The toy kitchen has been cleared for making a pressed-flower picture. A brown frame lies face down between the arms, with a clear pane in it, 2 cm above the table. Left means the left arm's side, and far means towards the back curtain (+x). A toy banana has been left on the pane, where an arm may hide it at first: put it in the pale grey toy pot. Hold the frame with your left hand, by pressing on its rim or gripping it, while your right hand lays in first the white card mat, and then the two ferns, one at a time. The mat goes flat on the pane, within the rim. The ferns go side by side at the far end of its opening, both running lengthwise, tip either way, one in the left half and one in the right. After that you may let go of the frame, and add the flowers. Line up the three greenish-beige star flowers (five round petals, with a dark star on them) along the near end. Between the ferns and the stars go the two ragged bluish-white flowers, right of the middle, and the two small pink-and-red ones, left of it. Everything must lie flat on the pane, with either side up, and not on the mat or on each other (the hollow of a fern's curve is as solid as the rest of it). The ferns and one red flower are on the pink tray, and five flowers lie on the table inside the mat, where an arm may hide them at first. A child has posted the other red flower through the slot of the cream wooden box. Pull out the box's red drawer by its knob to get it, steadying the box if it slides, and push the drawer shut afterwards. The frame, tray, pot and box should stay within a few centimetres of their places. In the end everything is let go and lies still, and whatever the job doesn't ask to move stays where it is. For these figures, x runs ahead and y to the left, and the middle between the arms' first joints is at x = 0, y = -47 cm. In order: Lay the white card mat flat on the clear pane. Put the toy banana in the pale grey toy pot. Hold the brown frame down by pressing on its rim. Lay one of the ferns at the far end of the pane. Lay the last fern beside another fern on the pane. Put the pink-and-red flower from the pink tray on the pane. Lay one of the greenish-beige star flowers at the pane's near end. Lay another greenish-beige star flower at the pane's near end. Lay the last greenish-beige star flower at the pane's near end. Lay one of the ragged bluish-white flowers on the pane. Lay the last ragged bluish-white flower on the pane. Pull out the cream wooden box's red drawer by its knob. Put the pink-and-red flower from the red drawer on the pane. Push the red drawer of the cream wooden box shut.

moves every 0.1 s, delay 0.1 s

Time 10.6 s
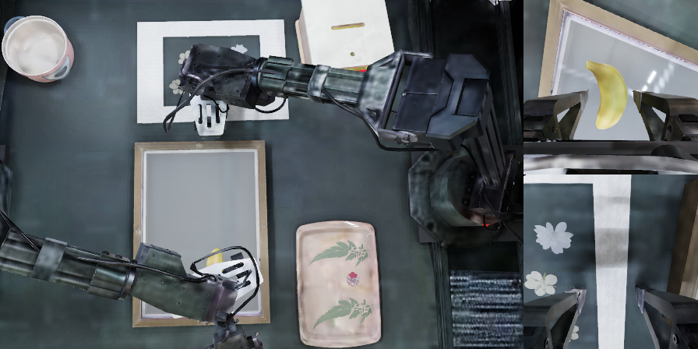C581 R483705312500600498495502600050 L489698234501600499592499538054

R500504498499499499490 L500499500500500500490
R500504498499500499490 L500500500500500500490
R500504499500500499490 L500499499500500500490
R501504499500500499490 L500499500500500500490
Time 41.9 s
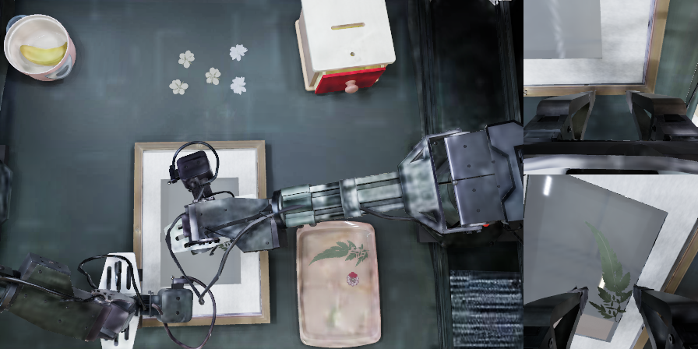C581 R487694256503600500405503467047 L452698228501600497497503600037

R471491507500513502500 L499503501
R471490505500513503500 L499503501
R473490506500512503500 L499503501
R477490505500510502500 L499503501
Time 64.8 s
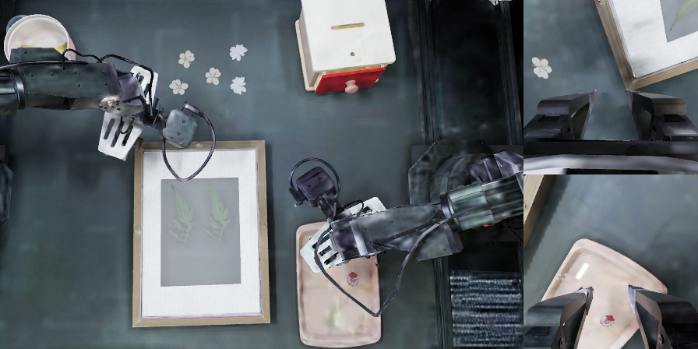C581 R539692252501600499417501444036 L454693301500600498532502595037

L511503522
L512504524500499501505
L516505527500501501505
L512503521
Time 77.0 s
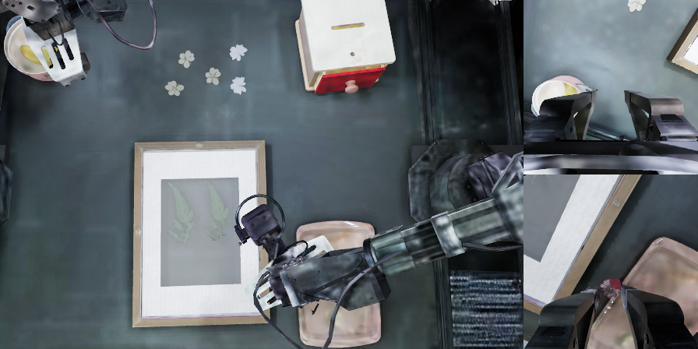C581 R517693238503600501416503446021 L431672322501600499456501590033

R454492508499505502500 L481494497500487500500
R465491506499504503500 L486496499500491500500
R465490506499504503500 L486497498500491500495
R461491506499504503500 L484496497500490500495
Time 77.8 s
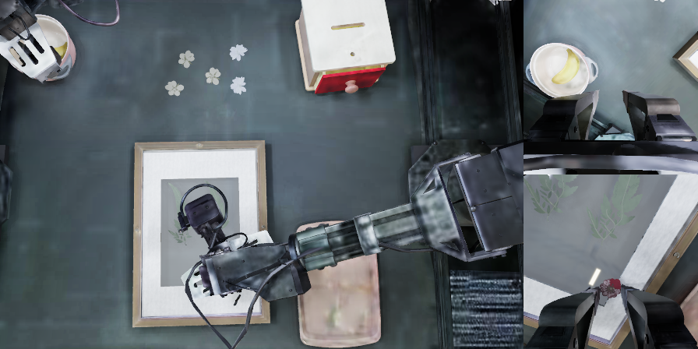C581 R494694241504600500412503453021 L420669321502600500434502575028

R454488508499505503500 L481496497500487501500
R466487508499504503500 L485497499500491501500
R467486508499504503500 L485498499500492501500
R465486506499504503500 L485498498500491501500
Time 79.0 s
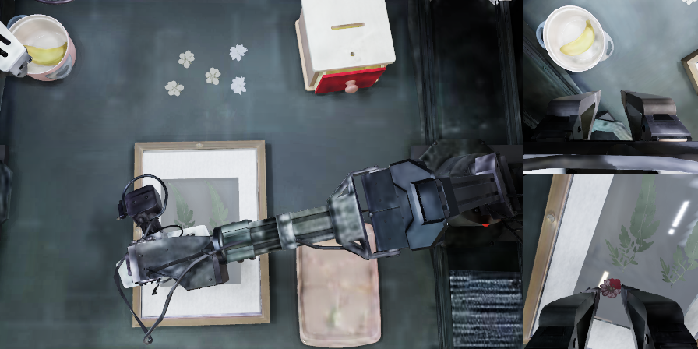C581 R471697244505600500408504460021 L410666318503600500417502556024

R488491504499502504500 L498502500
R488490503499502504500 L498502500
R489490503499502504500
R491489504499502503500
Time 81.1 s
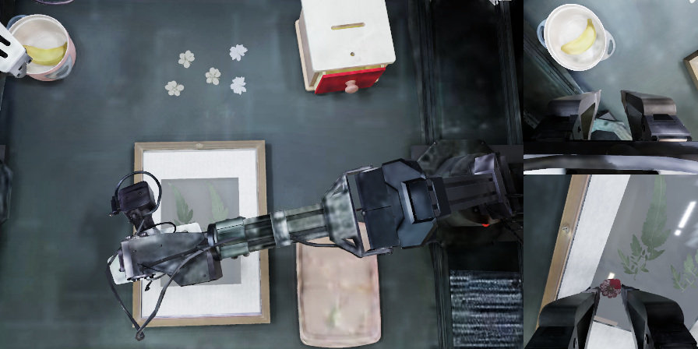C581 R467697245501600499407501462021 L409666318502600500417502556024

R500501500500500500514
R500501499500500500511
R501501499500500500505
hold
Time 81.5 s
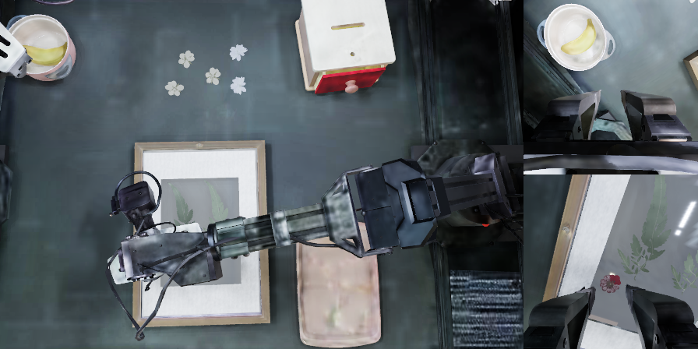C581 R467697245501600499407501462031 L409666318502600500417502556024

hold
R502502500
R504492516500502499500
R506481530500504499500
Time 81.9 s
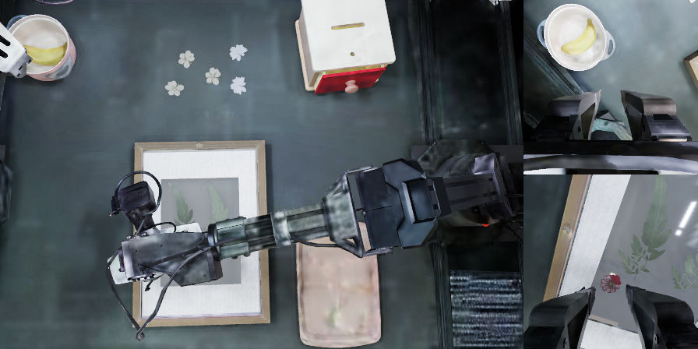C581 R467696245501600499407501462031 L409666318502600500417502556024

R508484542500506500500
R508493548500507500500
R508501546500506500500
R506502531500504499500
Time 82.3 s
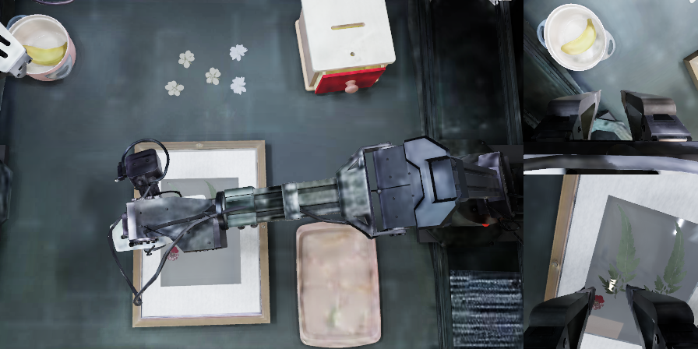C581 R469692258501600499405501469031 L409666318502600500417502556024

R507503530500504499500
R508502534499504500500
R509502539499504500500
R506502532500504500500
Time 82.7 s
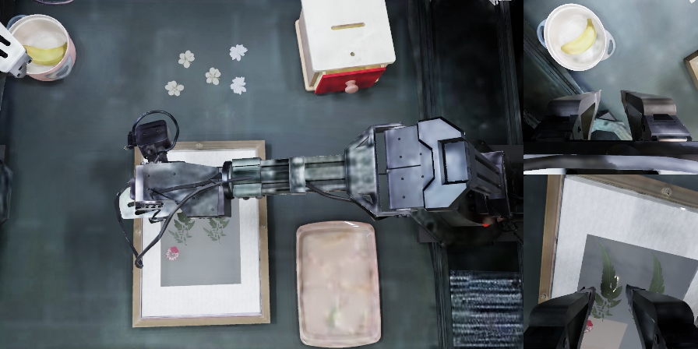C581 R471692269501600499403501474031 L409666318502600500417502556024

R506503533500505499500
R507503534500504499500
R509503539500505499500
R507502532500504500500
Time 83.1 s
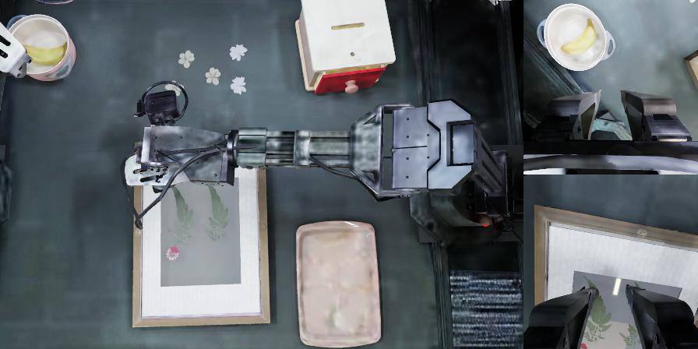C581 R472692281501600499402501480031 L409666318502600500417502556024

R507502533500504500505
R508503535500504500505
R509504539499505499500
R507503532499504499500
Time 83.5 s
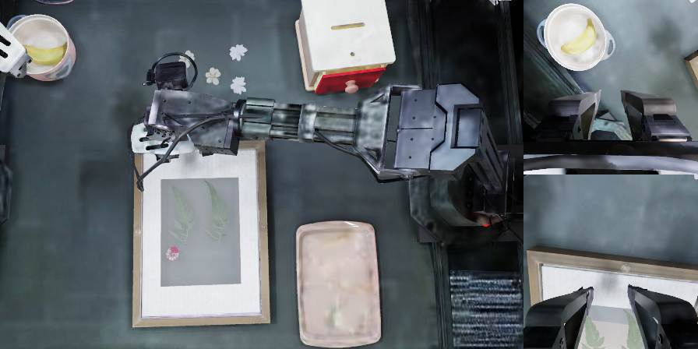C581 R474692292501600499401500485035 L409666318502600500417502556024

R507503533500504499500
R506504534500504500500
R507504538500505500500
R506504533500505500500
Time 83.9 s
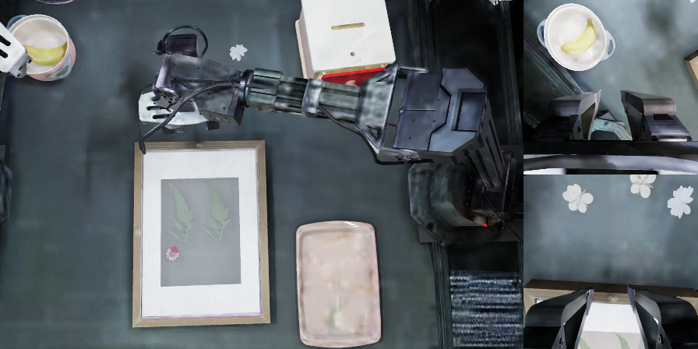C581 R477692304501600499400501491035 L409666318502600500417502556024

R505505534500505500500
R505506536499504499500
R506507539499504499500
R506510532499504499500
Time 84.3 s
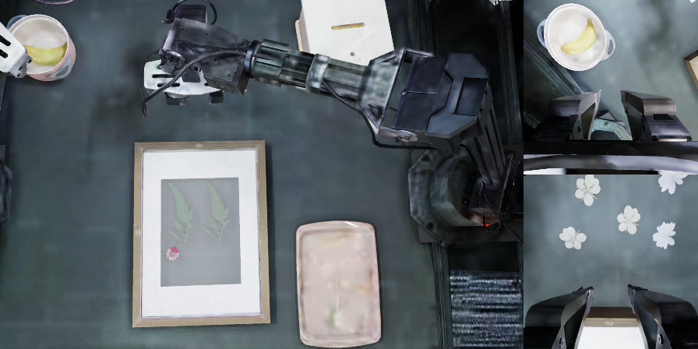C581 R478691316500600499400500497035 L409666318502600500417502556024

R505510528499504499500
R504510523499503498500
R503510521
R504509519499502499500
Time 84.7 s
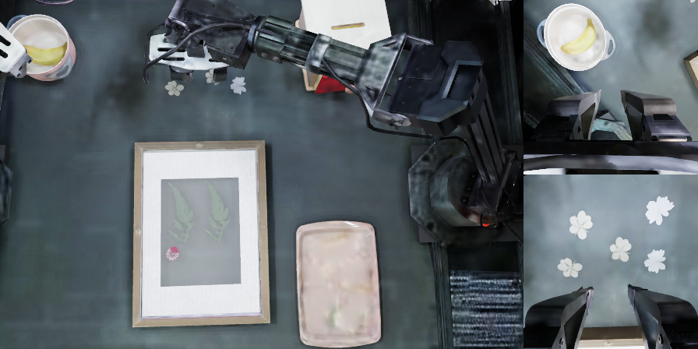C581 R480691325500600499400500502035 L409666318502600500417502556024

R503510516
R502510514
R501509512499501499500
R502509512
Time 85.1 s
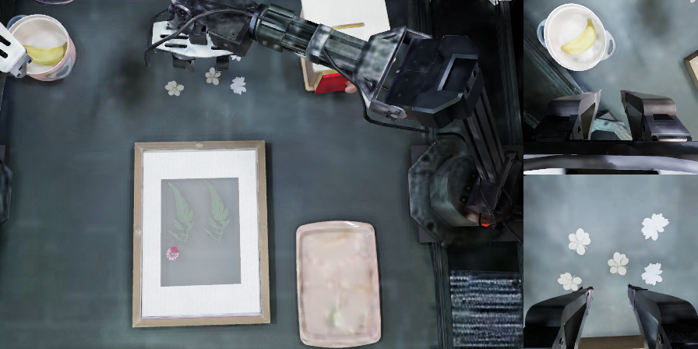C581 R480691330499600499400499504035 L409666318502600500417502556024

R502510511499501498500
R503510511499501499500
R502509508
R501509507
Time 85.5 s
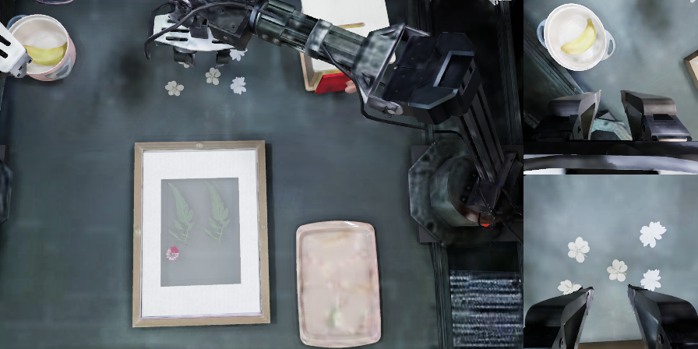C581 R481691332500600499400500505035 L409666318502600500417502556024

R500509503
R500509503
R500510503
R501510502
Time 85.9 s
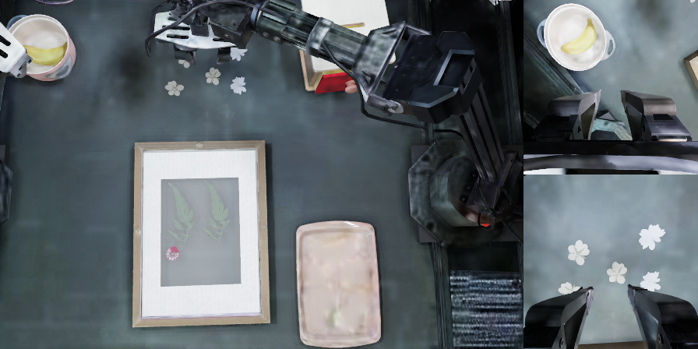C581 R481691333500600499400500506035 L409666318502600500417502556024

R501507502
R500503502
R499501502
R499501501
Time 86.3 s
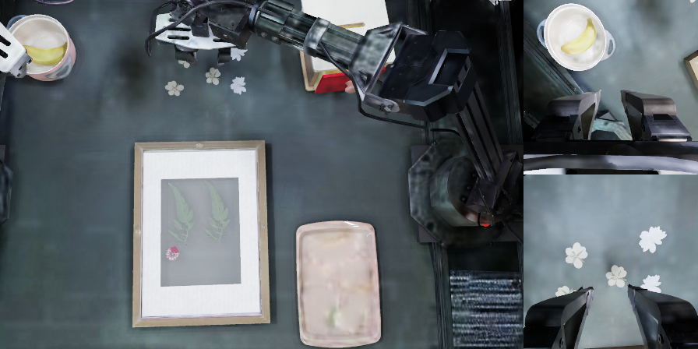C581 R481693334500600499400500505035 L409666318502600500417502556024

hold
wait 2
R503509494
R506516490
R507519487
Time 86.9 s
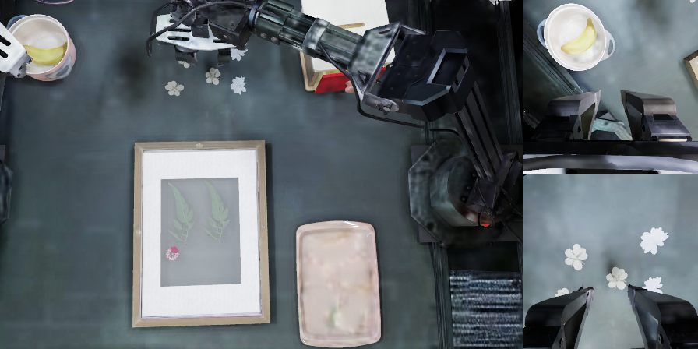C581 R481696334501600499400501505035 L409666318502600500417502556024

R504508490
R500503492
R499503493
R499504493
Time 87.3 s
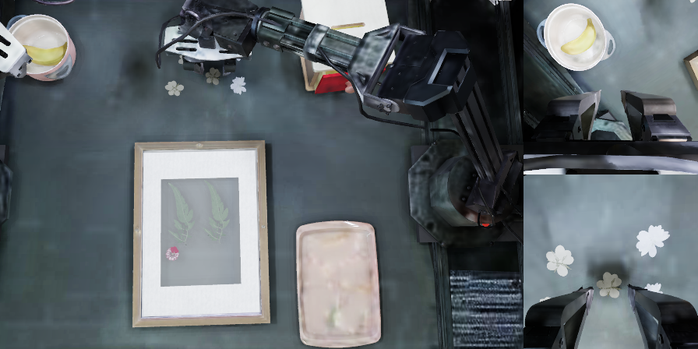C581 R483702332501600498400501506035 L409666318502600500417502556024

R499504493
R499504493
R499505493
R499507493
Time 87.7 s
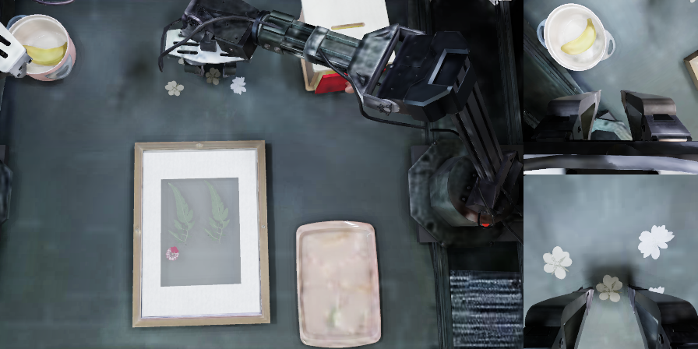C581 R483704332500600499400500506035 L409666318502600500417502556024

R500507494
R501507493
R501505493
R501504493
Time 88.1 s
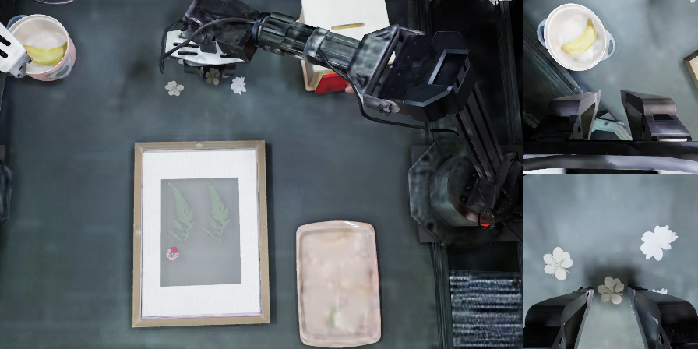C581 R483705332499600499400499506035 L409666318502600500417502556024

R501504493
R501504493500500498495
R501504493500500498495
R500503494499500499495
R499504494499500499495
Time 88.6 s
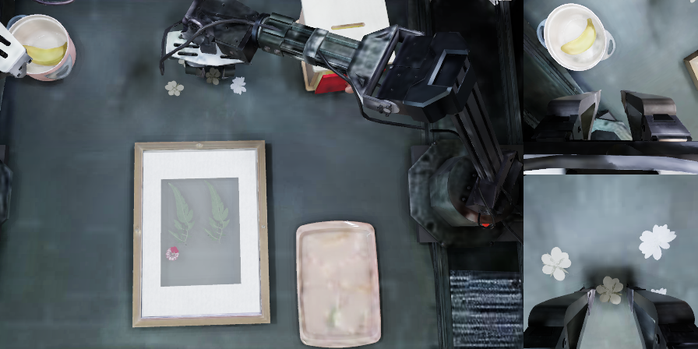C581 R483705332500600500400500506031 L409666318502600500417502556024

R500503495499500500495
R499503494499499500495
R500503495500499499495
R499503496500499500495
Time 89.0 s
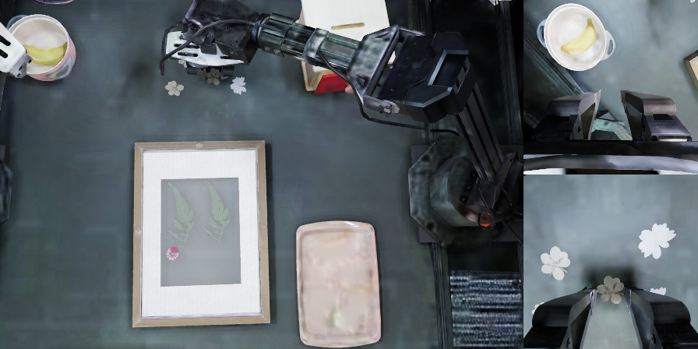C581 R483705332500600499400500507027 L409666318502600500417502556024

R499503495499499500495
R499503495499499500508
R500503495
R500503496
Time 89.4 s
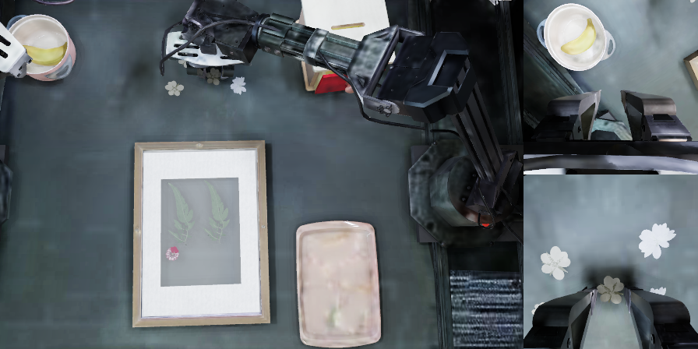C581 R483705332500600500400500507027 L409666318502600500417502556024

R500503495
R499503496
R499503496
R499503496
R500503496
R499502496
R499503496
R499503496
R500503496
R500503495
R500480495
R500458496
R499456483500494500500
R497459473502488503500
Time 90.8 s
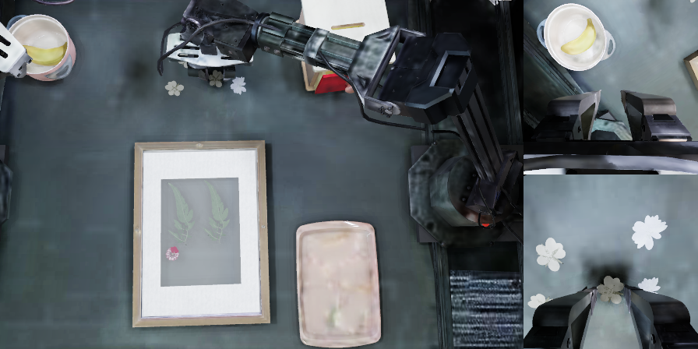C581 R485701329503600497400503506027 L409666318502600500417502556024

R496472472502487503500
R499484468501486502500
R500489465501484502500
R501490470501486502500
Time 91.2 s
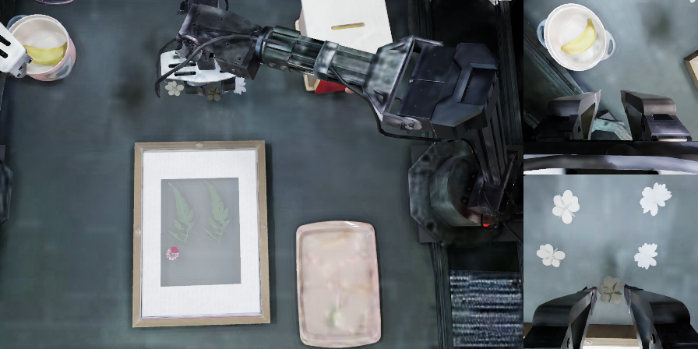C581 R484694319502600498401502490027 L409666318502600500417502556024

R500491468501486502500
R501491465501485502500
R500491470501486502500
R500491467501485502500
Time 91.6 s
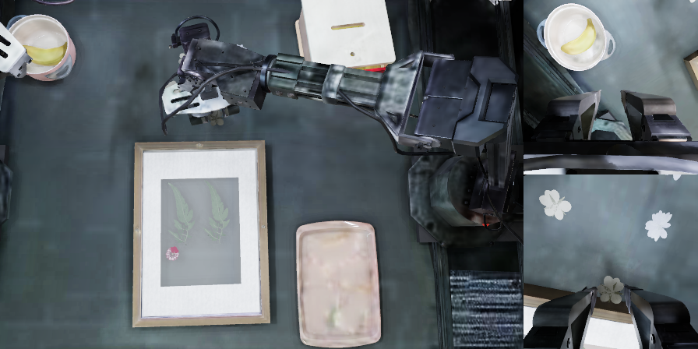C581 R485694306502600498404502472027 L409666318502600500417502556024

R501492465501484502500
R500492469501487502500
R500492468501486502500
R501493465501484502500
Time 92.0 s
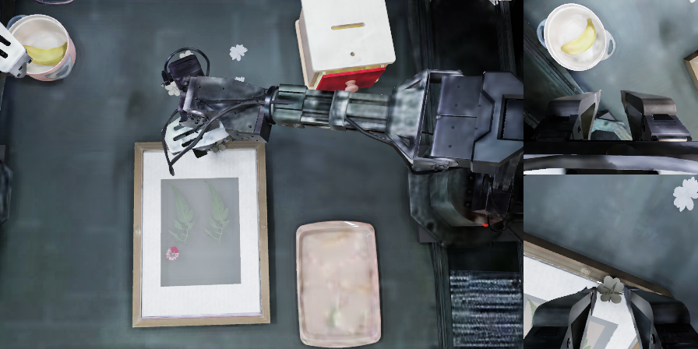C581 R486694294502600499410501456027 L409666318502600500417502556024

R501493470501486502500
R500493467501485502500
R500492465501484501500
R500493469500486501500
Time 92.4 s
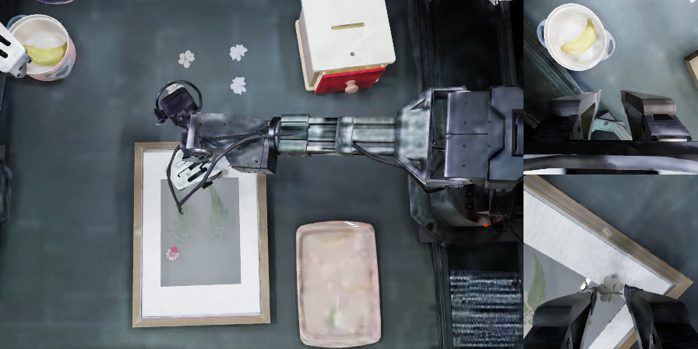C581 R487693282502600499420501440027 L409666318502600500417502556024

R500493467500486502500
R501493465500485502500
R501493468500486502500
R501494466500485501500
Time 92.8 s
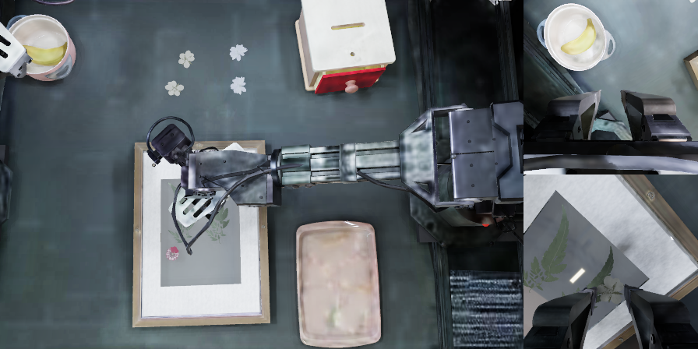C581 R488693269502600499432501427027 L409666318502600500417502556024

R500494464500484501500
R500494468500486501500
R500495466500486502500
R499494464500484502500
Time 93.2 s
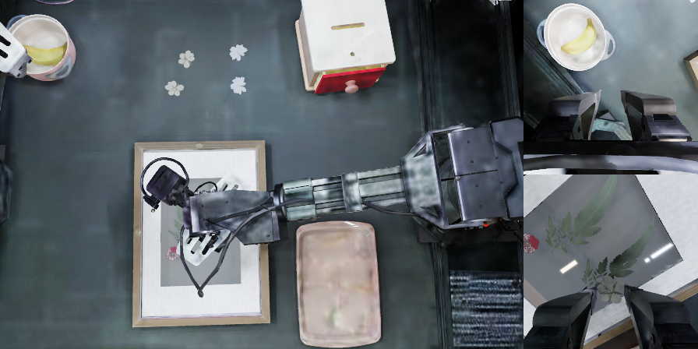C581 R490693257503600500446501416027 L409666318502600500417502556024

R497494468500486502500
R497495469500487502500
R497496473500488502500
R497499476500489501500
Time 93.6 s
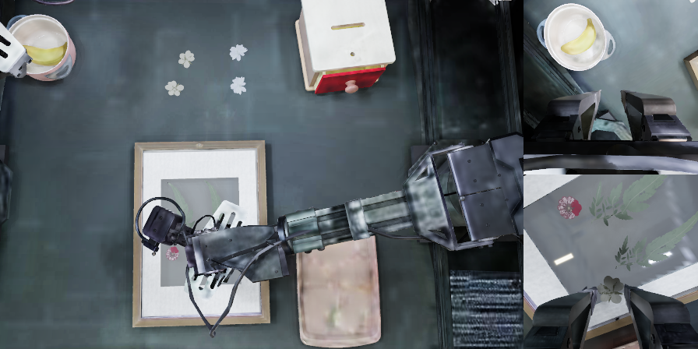C581 R491692245501600500461500408027 L409666318502600500417502556024

R497499480501491501500
R497499486501493501500
R497502491500495501500
R496505494
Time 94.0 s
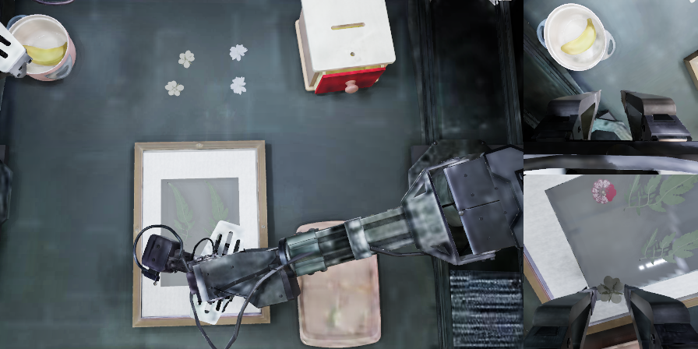C581 R491692239501600500471501404027 L409666318502600500417502556024

R495507496
R496507496500498500500
R497507496
R497506496500498501500
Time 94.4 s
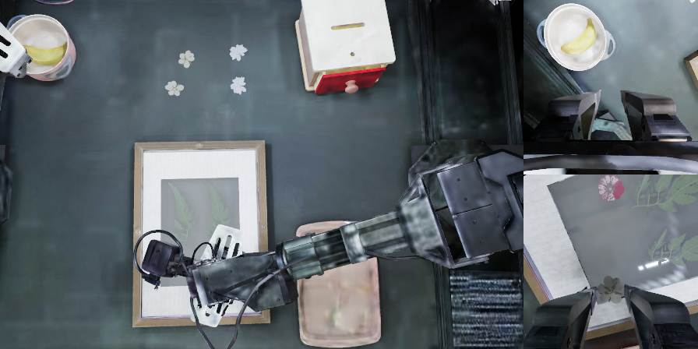C581 R491695237502600501473501404027 L409666318502600500417502556024

R496505495
R497502497
R498502499
hold
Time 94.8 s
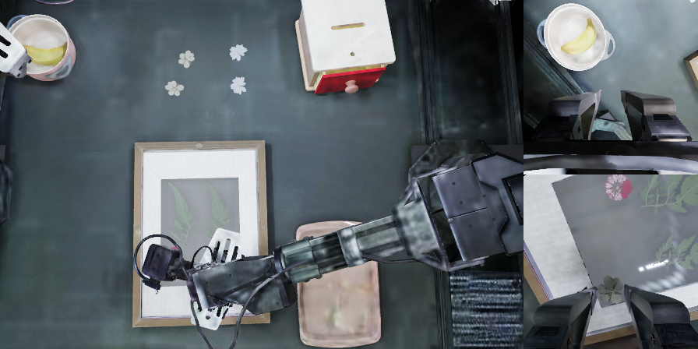C581 R491696236501600500474501404027 L409666318502600500417502556024

hold
hold
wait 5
R499499500499499500514
R499499500500499500511
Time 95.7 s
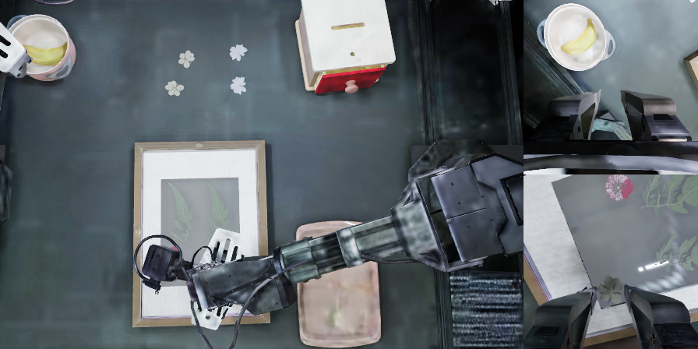C581 R491697236501600501475501403030 L409666318502600500417502556024

R499499500500500500505
hold
hold
hold
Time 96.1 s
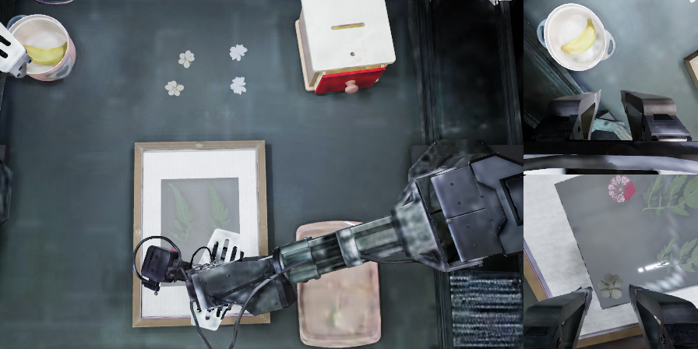C581 R490697236501600500475501403038 L409666318502600500417502556024

R497489515
R496481531500501500500
R493483542
R491486549499504502500
R491490547499503502500
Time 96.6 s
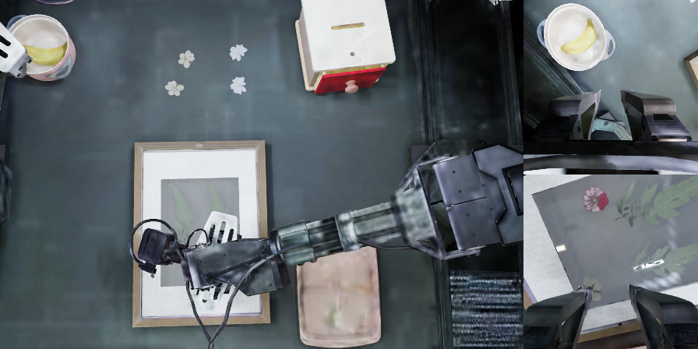C581 R489695245503600501476502403038 L409666318502600500417502556024

R494492532499503502500
R495493532
R495493535
R493494542500502502500
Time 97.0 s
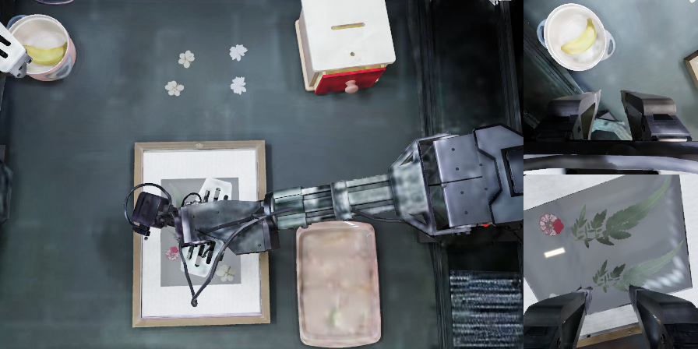C581 R487694257503600500474501403038 L409666318502600500417502556024

R494493534500503502500
R494494534500503502500
R494496537
R494498543
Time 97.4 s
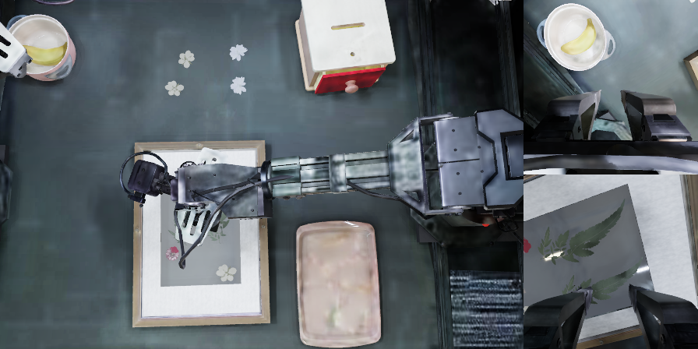C581 R484693268501600500473500404038 L409666318502600500417502556024

R496500535500503500500
R496501535500503499500
R495501536
R495501541500502500500
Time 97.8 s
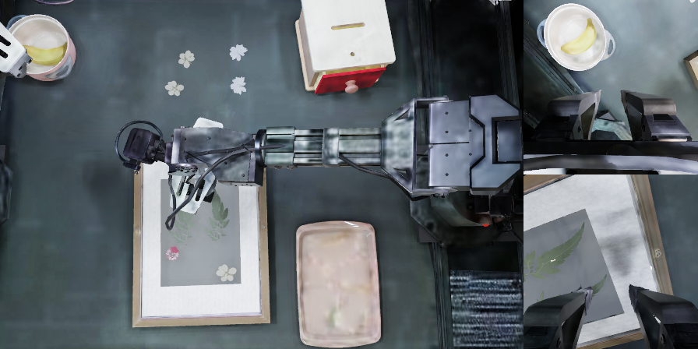C581 R482693280501600500471500404038 L409666318502600500417502556024

R497500534500503501500
R497501535500503500500
R495501537
R494500542500502500500
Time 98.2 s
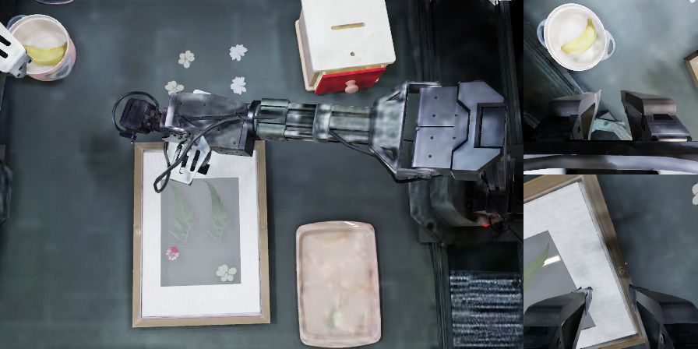C581 R480693292501600500470500405038 L409666318502600500417502556024

R497500535500503500500
R497499536500503501500
R496500538
R495500542500502500500
